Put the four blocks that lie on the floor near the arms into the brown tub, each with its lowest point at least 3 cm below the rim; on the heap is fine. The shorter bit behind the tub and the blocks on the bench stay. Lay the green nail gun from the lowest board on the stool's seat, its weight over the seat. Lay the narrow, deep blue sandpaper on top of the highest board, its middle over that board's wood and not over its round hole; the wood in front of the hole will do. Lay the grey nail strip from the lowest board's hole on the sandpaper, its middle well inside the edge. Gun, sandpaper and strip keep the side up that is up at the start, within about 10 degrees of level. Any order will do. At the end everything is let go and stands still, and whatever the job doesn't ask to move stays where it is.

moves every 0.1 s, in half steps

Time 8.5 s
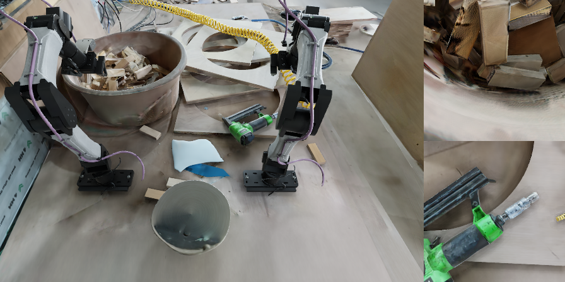C550 R562623433500588547600502497090 L384624432503589545600496500090

R512504487500500500478 L518500484500502500478
R524510473499500499478 L534502466500504500478
R535514462497498500488 L550502448499510501488
R532514456500494500500 L560496438500514500500
R528514455499490501500 L559498435500518500500
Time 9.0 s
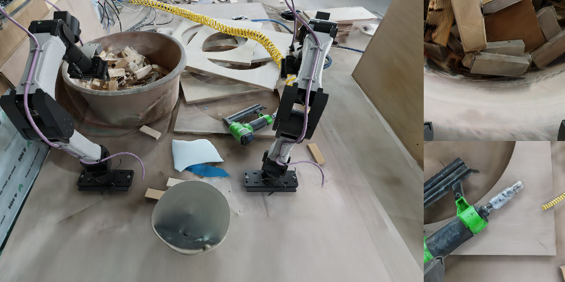C550 R569626428502589546600501493069 L392625426506589544600497492068

R523520454497488500500 L559506435497520500500
R521520457496486502500 L559510435496524502500
R519524455496486502500 L561510436494528503500
R518524454496484502500 L558512437494530503500
R518526454496484502500 L558516437494532503500
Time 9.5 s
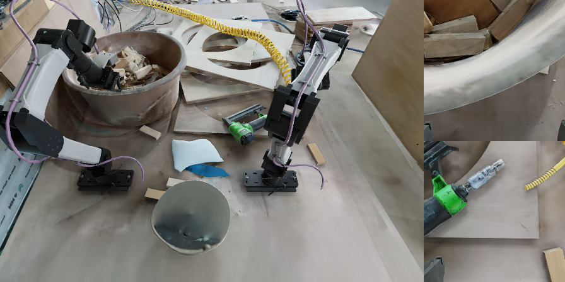C550 R577631419503590544600500495069 L406627414515590540596497471068

R515526454494484503500 L557520438496534502500
R514528456496484504500 L555522439496536502500
R512530457496484504500 L554524441496536502500
R512530457496484504500 L554524444499538501500
R512528460497482503500 L554528447499540501500
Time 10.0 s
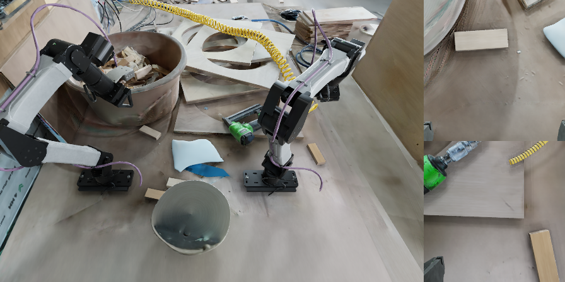C550 R585637411502592540600500497069 L419633402524592531583497445068

R512528460497484503500 L554528449500540500500
R511532461497484503500 L554530452501540499500
R511536464496484504500 L556530456504540496500
R511536467496484504500 L555530458505540494500
R516538471497484503500 L556530459507540493500
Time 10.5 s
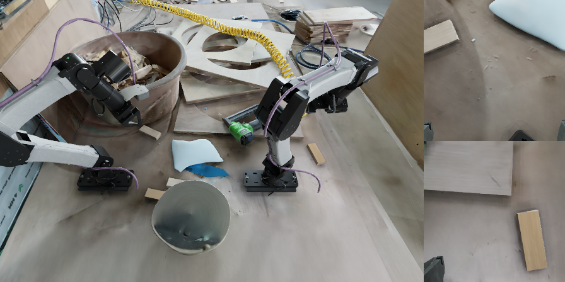C550 R590644403501593537600499501069 L429641390531593520562496421068

R517540472499484504500 L556530456508542491500
R519540471499486504500 L556532456508542488500
R519540474499486504500 L555532455508540485500
R519540474499486504500 L555532455509540484500
R516540474499486504500 L554532452509540481500
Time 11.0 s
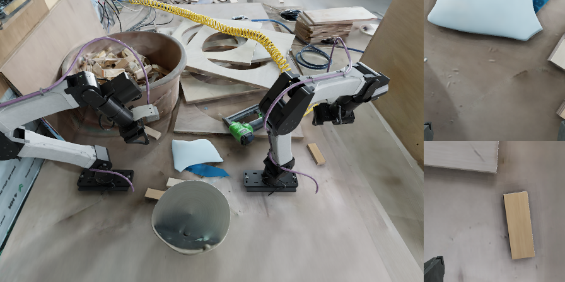C550 R597652396499594534600499505069 L437651379537592511535497406068

R516542474499486504500 L554532452508542480500
R516542474499486501500 L554532452506540478500
R517544475499488501500 L557532449506542478500
R516546477497488503500 L560534446505542477500
R517548478497490503500 L560534446503542476500
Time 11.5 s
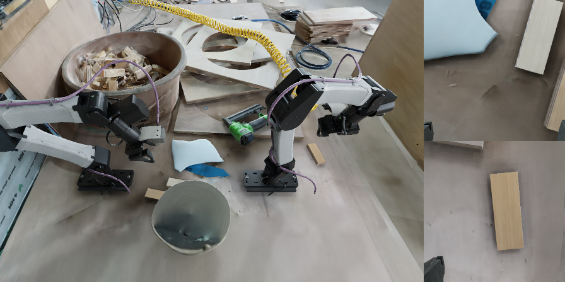C550 R602660391498595532600499509069 L444662368544590502509498400068

R515550481497490503500 L561532451502536474500
R512548481496492502500 L559528456499532475500
R506540487496492502500 L554518465499526477500
R504536490497494503500 L550512472499520480500
R501534493497494503500 L546508477498516482500
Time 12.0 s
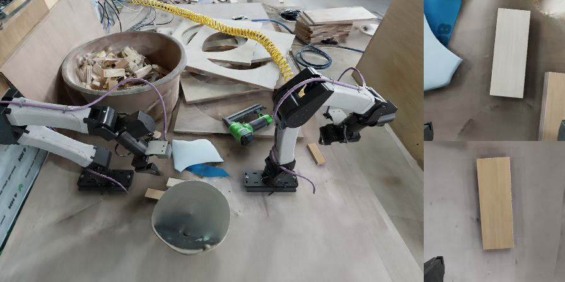C550 R606668389498595531599498512069 L450670362549587495492498400068

R497532492497496506500 L540508480498514485500
R495528493497496506500 L535508483498512487500
R493522493497498506500 L529502483498510487500
R491520495497498506500 L528500485498510487500
R487522496497498506500 L523502486497508489500
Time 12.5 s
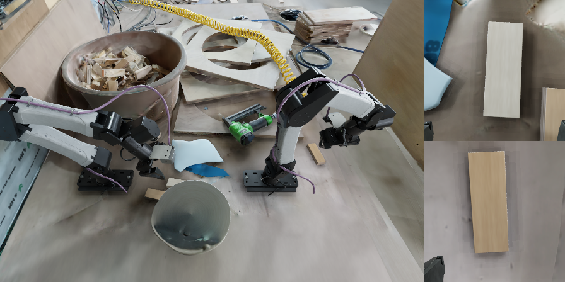C550 R607672389499595531599497513069 L454674360551585493489498401068

R487524496496498507500 L523504486498508490500
R486526498498498509500 L523506486498508490500
R489520498498498509500 L521500486498506490500
R486514498499500507500 L517496491497506492500
R486508498499500507500 L515492492498504493500
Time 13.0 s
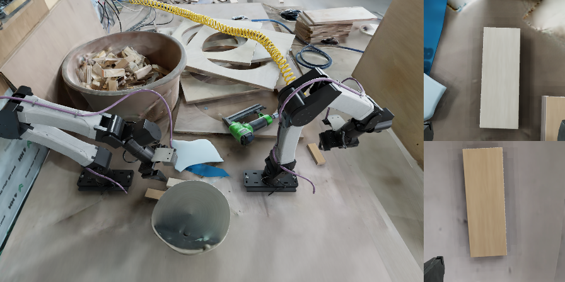C550 R608675389499595530599497513069 L456676359552585492487498401068

R483506498499500507500 L512492492498504493500
R483504498498498509500 L512492492498504493500
R481504497498498509500 L511490494498504493500
R481504497498498509500 L508492494498504496500
R484504496499500507500 L505494494
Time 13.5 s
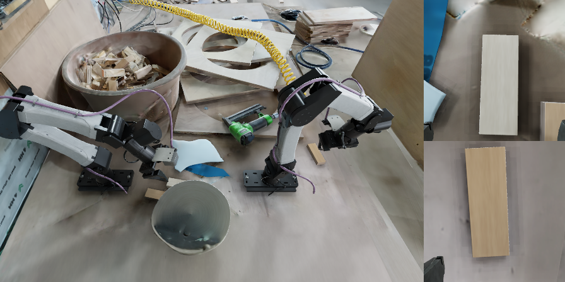C550 R607675389498595530599498513069 L457675359554584491486498401068

R487504496499500507500 L504496496
R491502498 L503496497
R496500499
hold
hold
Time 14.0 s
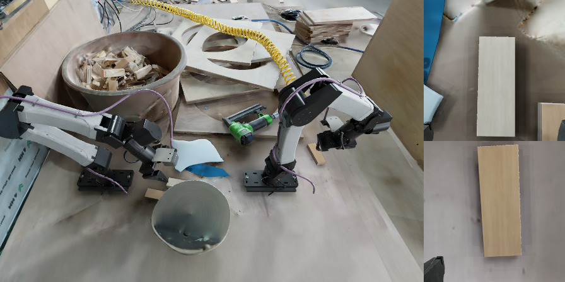C550 R605676388495596529599501513069 L457675358554584490485498401068

hold
R504498501
R504498501
R503498503
R504498501
hold
R504498501
R503498503
R503498503
R504498501
R504498501
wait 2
R500510506500498497500 L504514498500502497500
R498524509 L511526497
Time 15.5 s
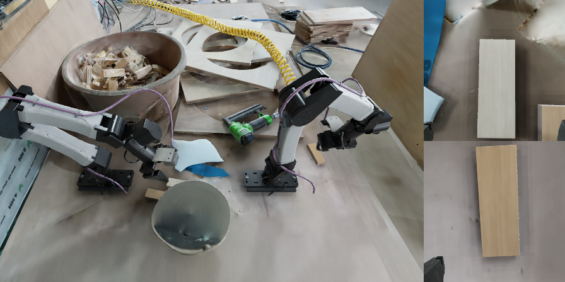C550 R606676388496595529599500514069 L458675358555583490485498401068

R495536512500496500500 L518538495500504494500
R488546513 L517550494498504493500
R488550513499496501500 L520550493498504490500
R489548515 L525542493498504487500
R492546515 L529538494498502485500
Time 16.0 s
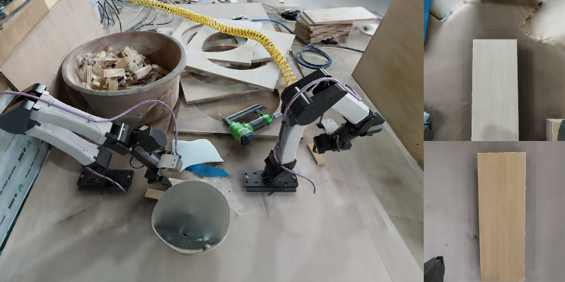C550 R605683391495595529599500517069 L460684358555583489483498401068

R495546514 L529536494498502485500
R496546513 L527534495498502485500
R495542512 L525528493498500485500
R495532509 L521518495498500487500
R495528506 L517516496498500487500
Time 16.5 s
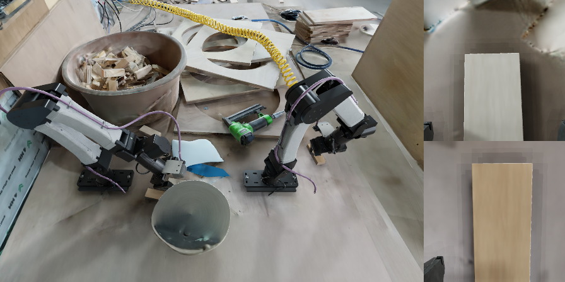C550 R605689393495595530598499517069 L464690357559580487481498402068

R495526506 L514514499498498490500
R490528505 L507520498498498493500
R489524503 L504516498
R489524503 L501518499
R490524502 L501520499
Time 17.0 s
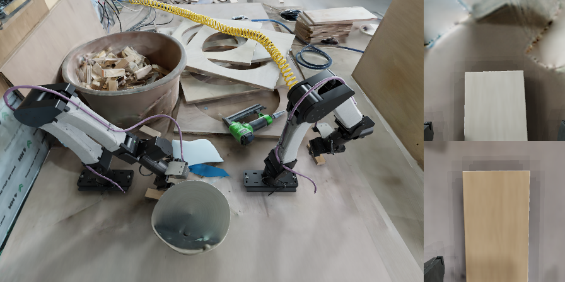C550 R605692395496595530599498517069 L467692356561578487481499402068

R487526502 L500522500
R487522499 L497518500
R487516499 L496510502
R489512498 L493508502
R487512496 L490510502
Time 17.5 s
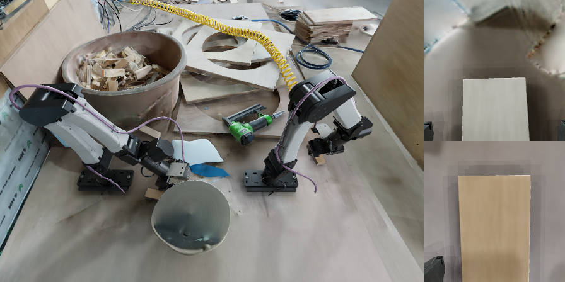C550 R605694395497595530599498517069 L468693356562578487481499402068

R487512496 L489510501
R487512496 L487512502
R487510496 L489510501
R493506496 L496504502
R497502497
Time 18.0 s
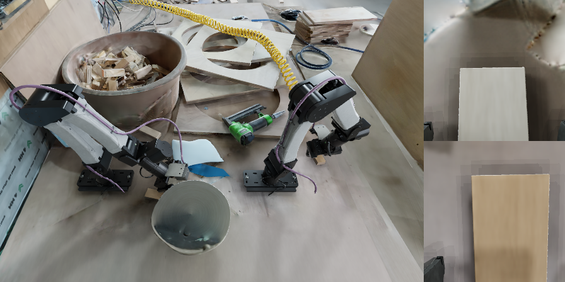C550 R604695395495596529599500516069 L467694356562578487482498402068

hold
hold
hold
R500500500500500500460 L499502501500500500460
R500500500501500501460 L499502501500500500460
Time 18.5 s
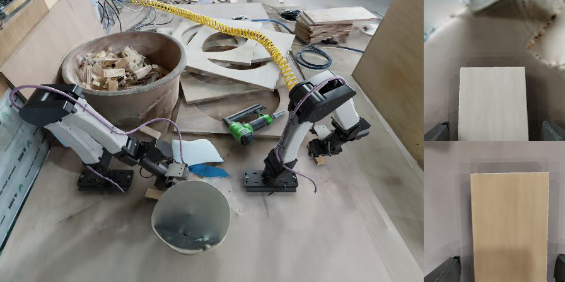C550 R604695395495596529599500516043 L467694356562577487482498402042

R500500500501500501460 L499500501500500500460
R500500500501500501466 L499500501500500500466
R500500500501500501467 L499500501500500500466
R500500500501500501467 L500500500500500500466
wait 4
R494476503 L497472506
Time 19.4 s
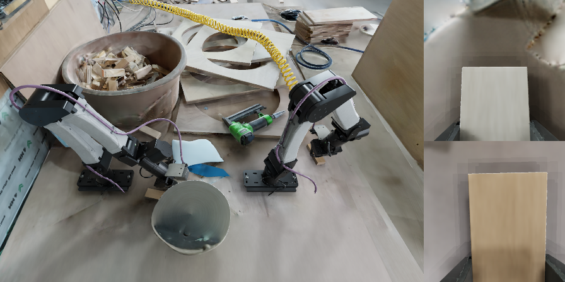C550 R604695395495596529599500516035 L467694356562578487482498402034

R489454506 L495446512
R478436509 L490414523501500499490
R477422514 L490396532503500500490
R464424519 L479404538502500504490
R453432519500504500490 L466422537501502511490
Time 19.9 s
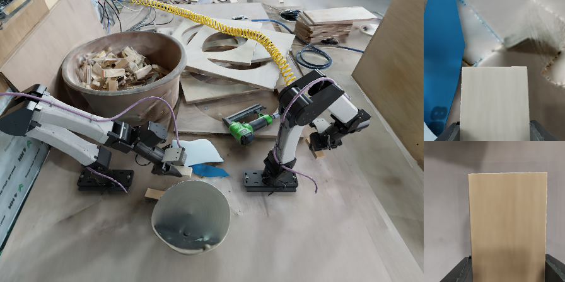C550 R599686396495596529598500518035 L467677363567574491486501401034

R443442518501506501490 L456438536501502514490
R440446518500508500490 L456440533501504514490
R437454516499510501490 L458434534502506510490
R433464514497510503490 L461430537502506507490
R431474510496510504490 L462428539503506506490
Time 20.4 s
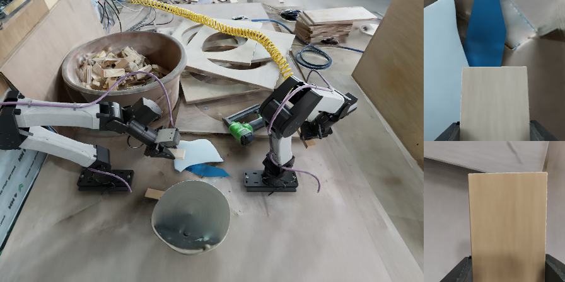C550 R588676402496595531598499518035 L460665374563577496491503400034

R430478509494512503490 L462428536502506504490
R432480509496512502490 L462428536502508504490
R435480509497514500490 L462428536500508503490
R440482510497516500490 L463430534500508503490
R441482511496516499490 L465434533500508503490
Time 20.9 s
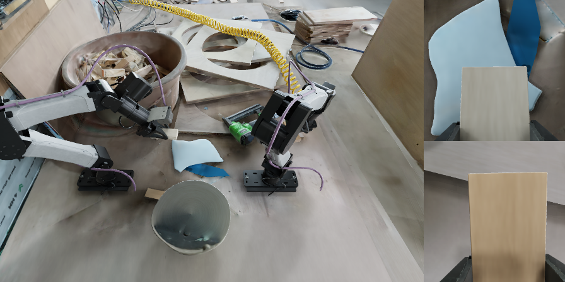C550 R573672406493595531598501518035 L454651386562578501495506400034

R443482512497516497490 L465436533500510503490
R443484512497518497490 L465436536500508503490
R445484512498518496490 L465436536499508501490
R448484515500520497490 L465438536500510500490
R451484518501520496490 L465438536500510500490
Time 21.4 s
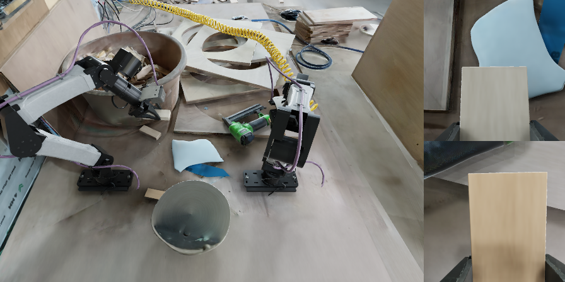C550 R558670409492596527598503518035 L447640399560580506498509400034

R451482521503522494490 L468440535500510500490
R452478526505522494490 L468442535500508497490
R453474530508522494490 L468444538500508497490
R455472537511522494490 L466446540498508496490
R452474540511522494490 L469448542498508496490
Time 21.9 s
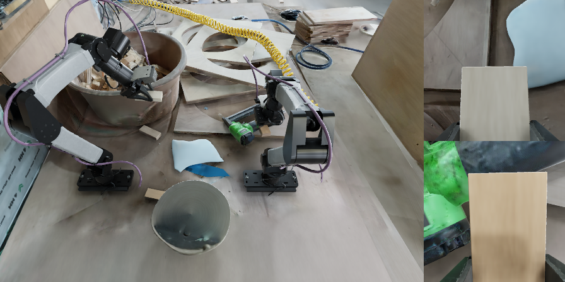C550 R544669410493597523599503516035 L440631413559580510500512401034

R451476545513522495490 L469454542500506494490
R450474549515520495490 L469458542500506494490
R448476550517520496490 L469462545501506493490
R444476552518520498490 L470466551501506493490
R443478554518520498490 L470476554501504493490
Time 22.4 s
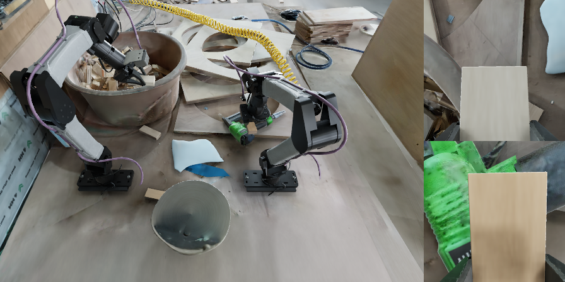C550 R532670413496598521599502512035 L432625427558580514502515401034

R440480554520518499490 L470480554500504492490
R440480554520518499490 L471486555501504490490
R439482552521516500490 L471488558502504491490
R437484554520516502490 L474494558504502490490
R434486554520514502490 L473496559504502490490
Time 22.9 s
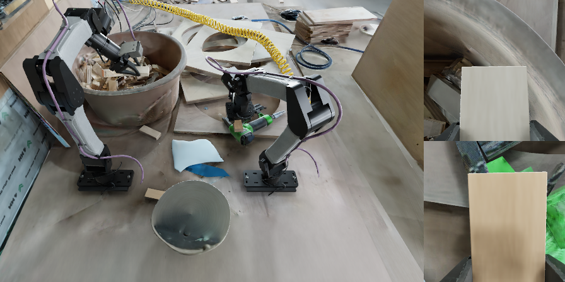C550 R519671417498598521600500509035 L424626442558580517505517402034

R433488555520514502490 L473500562504502490490
R432488554520514502490 L473500568505500488490
R432488551520514502490 L475504569507500490490
R432490551519512503490 L475506569507500490490
R432492551519512503490 L476508570508500488490
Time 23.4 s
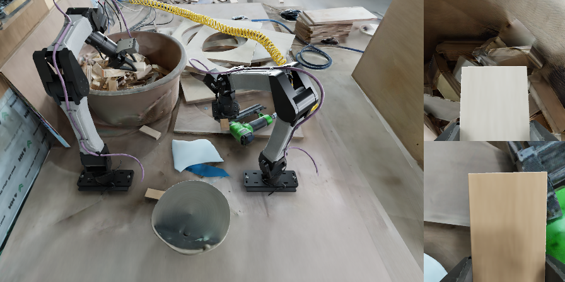C550 R506674422500598521600499506035 L416631457558579520508519402034

R432496551519512503490 L475510572508500488490
R430498550519512503490 L475514569507500490490
R430500547519510503490 L475514572507500490490
R430504547519510503490 L476518570505500488490
R433506547519510503490 L476522568502498489490
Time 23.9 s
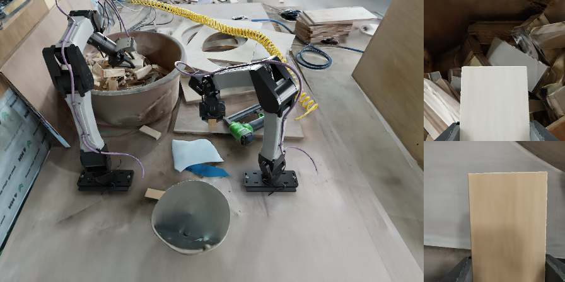C550 R494680426500598521600499503035 L410638472558577524511522403034

R437512545519510503490 L477528560501498487490
R445512542519508503490 L482528552499498489490
R456506539519508503490 L489520539499500489490
R463506537517508505490 L494514530499500489490
R468504535517506505490 L498512523497502489490
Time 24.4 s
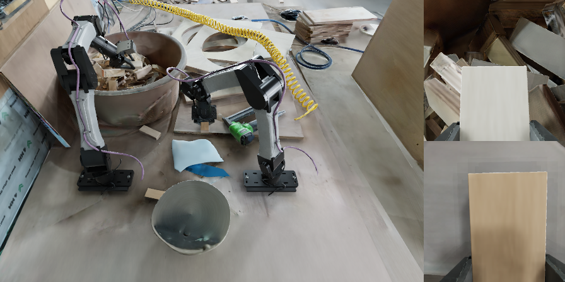C550 R486686428501598522600499501035 L405645481559577525514521403034

R470504535519506503490 L499510516497502489490
R472502531519504503490 L499510513497502489490
R474494531519504503490 L501508501494502489490
R479494529517504505490 L503504503494500489490
R481496529516504504490 L504504501494500489490
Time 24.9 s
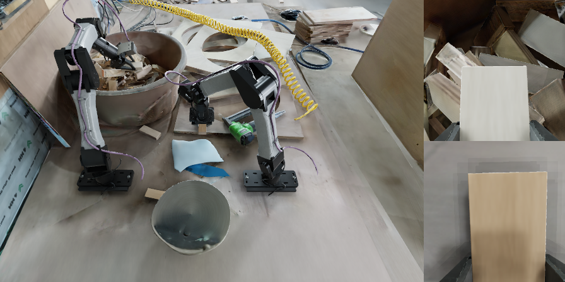C550 R484690429500597523600500500035 L404649485559577525514521403034

R484500529516504501490 L504506498494500489490
R486504525516504501490 L504510498492500488490
R487504523513502501490 L504506498494502489490
R490502520513502501490 L504504498494502489490
R491502519510502501490 L504498498495500490490
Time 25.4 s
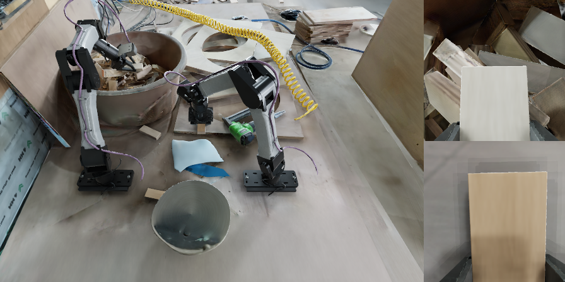C550 R483690431500597526600501499035 L404651486559577524514519403034

R492502517510502501490 L505496494495500490490
R494502516508502500490 L505494491495500490490
R494502516508502500490 L505494491495502490490
R495502512508502500490 L504496493495502490490
R496500510506502500490 L503498494495500493490
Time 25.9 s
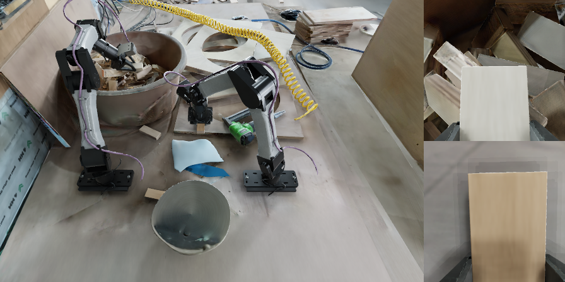C550 R482690432499596528600501499035 L404650485562575523515518403034

R498500509 L504500496
R500500506 L503500497
hold
hold
hold
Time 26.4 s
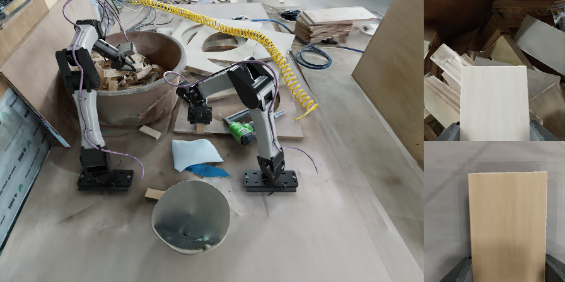C550 R482690432499596529600501499035 L405650485563574522515516402035

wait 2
R501498501501502499520 L500500500500500500520
R501498501501502499520 L500500500500500500520
R501498501501500499518 L501500501500500500518
R499492501
R499492501
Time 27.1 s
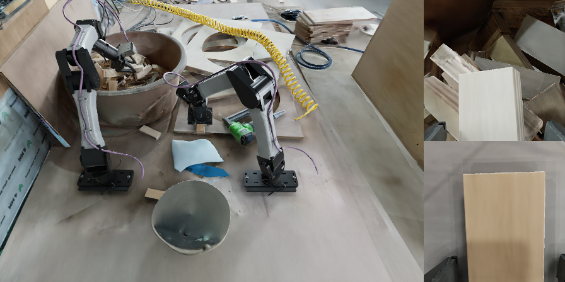C550 R482691433501596529600500498053 L405650485563574522515517402053

R497492500
R499468499 L501474496507500501500
R498442496 L501448493514500502500
R500420492 L509424484519500503500
R502406486 L517400475523500505500
R509410476 L531390463521498503514
R515420465 L540398456517496505514
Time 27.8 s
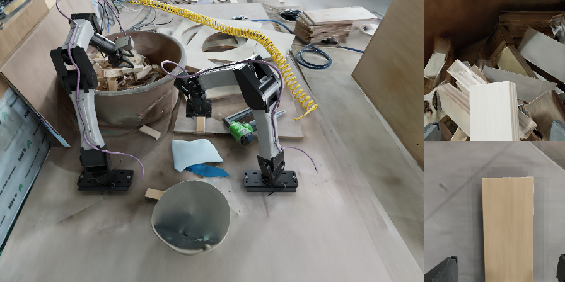C550 R481679432499595530600501499053 L406640482562573528515524404063

R522434455499496499508 L556420451510494504508
R525440449497494497508 L560436452506492505500
R525442447499490499505 L557446452503484508500
R527448444497488497500 L552450455505478510500
R530456441498484496500 L550452454503474511500
